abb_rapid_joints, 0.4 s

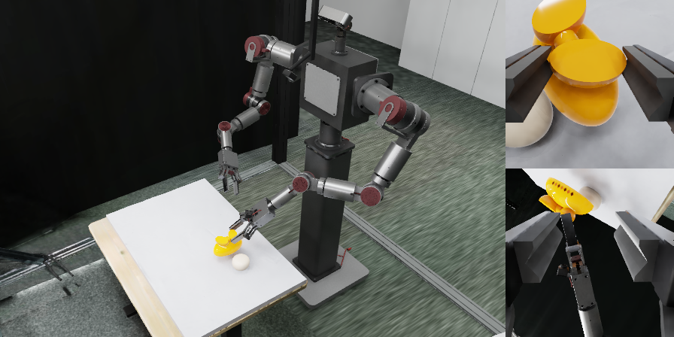R joints 105 -88 -80 -63 74 56 54, 432 -74 137, 41 82 -39, -82 16 -54, 41. L joints 58 88 -46 -69 -1 47 -43, 555 137 106, 62 -38 -69, -43 -90 11, 51. Camera 1247 1303 1346, -46 -68 -56, -83 56 0
T_ROB_R: MoveAbsJ [105.2,-88.2,-79.9,-62.9,73.8,56.4,54.1], vmax, fine, tool0;
T_ROB_R: g_MoveTo 40.5;
T_ROB_L: MoveAbsJ [57.9,88.2,-45.5,-69.1,-1.5,46.9,-43.2], vmax, fine, tool0;
T_ROB_L: g_MoveTo 50.8;

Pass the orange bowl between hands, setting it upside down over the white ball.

T_ROB_R: g_MoveTo 41.6;
T_ROB_L: MoveAbsJ [56.8,87.9,-42.8,-67.6,1.0,47.7,-41.2], vmax, fine, tool0;
T_ROB_L: g_MoveTo 10.4;
